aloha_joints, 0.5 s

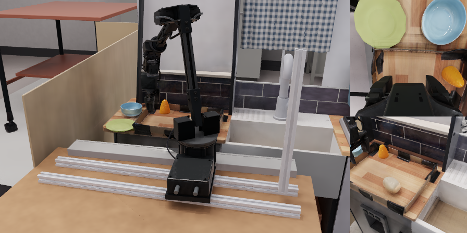R joints 32 16 17 3 58 -59, 274 177 65, 0 0 -100, 100 0 0, 55. Camera -806 -104 483, 91 18 -38, 19 -98 0
[0.567, 0.277, 0.289, 0.059, 1.004, -1.037, 0.99]

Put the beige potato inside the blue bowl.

[0.399, 0.144, 0.481, 0.057, 0.945, -1.113, 1.00]
